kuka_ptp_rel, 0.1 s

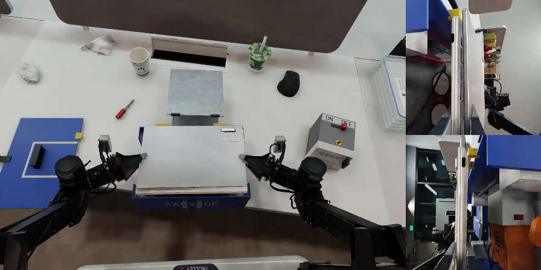R joints 2 85 23 50 -56 77, 322 -149 145, 52 85 -12, -1 -13 -99, 10. L joints -2 86 27 46 58 -74, 331 139 145, 47 -87 -12, 0 -13 99, 19. Camera 4 8 850, 49 -5 -87, -4 -100 4

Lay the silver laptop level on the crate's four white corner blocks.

R: PTP_REL {A1 0.00, A2 1.48, A3 -0.48, A4 2.02, A5 0.01, A6 0.01}
R: GRIP(0.0)
L: PTP_REL {A1 -0.03, A2 1.22, A3 -0.41, A4 1.68, A5 -0.03, A6 0.00}
L: GRIP(0.0)
